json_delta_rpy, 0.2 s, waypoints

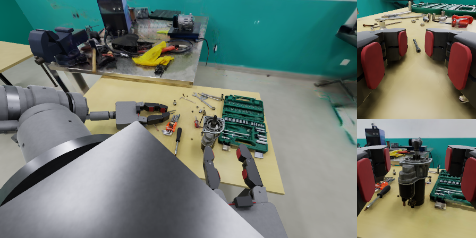R 430 130 202, 66 75 4, 75 -66 -1, 106. L 524 557 23, 85 -48 -21, -50 -87 -5, 41. Base. Head 46 48. Camera 118 44 690, 47 48 -75, 71 -70 0

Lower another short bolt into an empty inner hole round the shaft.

{"right": {"grip": 0.99}, "left": {"position": {"x": 0.1, "y": -0.8, "z": -1.2}, "rotation": {"roll": 0.0, "pitch": -0.3, "yaw": -0.1}, "grip": 0.46}}
